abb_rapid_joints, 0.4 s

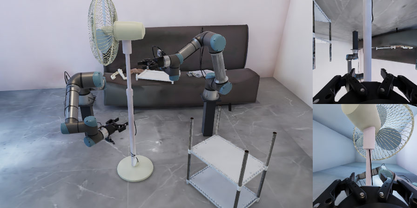R joints 204 -72 100 -208 -92 -180, -420 51 589, -38 93 0, 93 38 0, 88. L joints -84 -28 52 -24 -43 -179, -515 188 210, 75 -66 0, 66 75 0, 87. Camera -2048 6 1205, 87 -3 -49, -5 -100 -2
T_ROB_R: MoveAbsJ [204.3,-72.1,100.1,-208.0,-92.1,-179.9], vmax, fine, tool0;
T_ROB_R: g_MoveTo 87.6;
T_ROB_L: MoveAbsJ [-83.8,-28.2,52.3,-24.3,-42.6,-179.3], vmax, fine, tool0;
T_ROB_L: g_MoveTo 87.3;

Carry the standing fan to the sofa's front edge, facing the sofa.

T_ROB_R: MoveAbsJ [204.0,-61.9,85.2,-203.2,-91.8,-179.9], vmax, fine, tool0;
T_ROB_R: g_MoveTo 67.6;
T_ROB_L: MoveAbsJ [-79.2,-33.9,63.7,-30.2,-38.0,-179.3], vmax, fine, tool0;
